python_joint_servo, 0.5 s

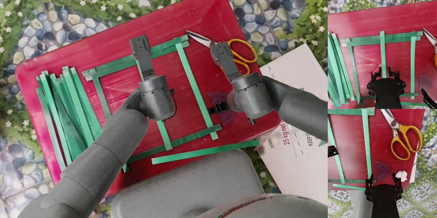R joints 6 34 -46 -93 90 44 -56, 304 -179 43, 14 1 -99, 4 -100 0, 70. L joints -37 5 80 -60 -101 26 57, 402 -3 34, 26 -2 -97, -6 -100 0, 25. Camera 164 55 1179, 16 -6 -98, -36 -93 0
right.servo_j([0.112, 0.597, -0.794, -1.615, 1.574, 0.770, -0.986])
right.gripper.move(0.070)
left.servo_j([-0.647, 0.092, 1.392, -1.051, -1.759, 0.449, 0.990])
left.gripper.move(0.025)

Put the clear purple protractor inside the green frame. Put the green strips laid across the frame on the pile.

right.servo_j([0.135, 0.588, -0.816, -1.564, 1.540, 0.773, -0.940])
left.servo_j([-0.645, 0.077, 1.402, -1.000, -1.744, 0.443, 0.949])
left.gripper.move(0.026)
